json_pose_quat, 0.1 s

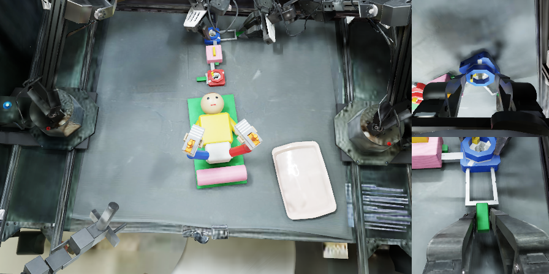R 339 -78 20, -8 83 -55, 99 10 1, 13. L 329 26 30, -21 -45 -87, 91 -41 0, 43. Camera -292 25 909, 28 0 -96, 5 -100 1
{"right": {"position": [0.339, -0.078, 0.020], "rotation": [0.349, -0.589, -0.656, -0.318], "gripper": 0.013}, "left": {"position": [0.329, 0.026, 0.030], "rotation": [0.137, 0.813, 0.523, -0.215], "gripper": 0.043}}

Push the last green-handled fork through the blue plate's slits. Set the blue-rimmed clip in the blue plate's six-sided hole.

{"right": {"position": [0.337, -0.072, 0.018], "rotation": [0.353, -0.580, -0.659, -0.323], "gripper": 0.000}, "left": {"rotation": [0.138, 0.812, 0.524, -0.215], "gripper": 0.000}}
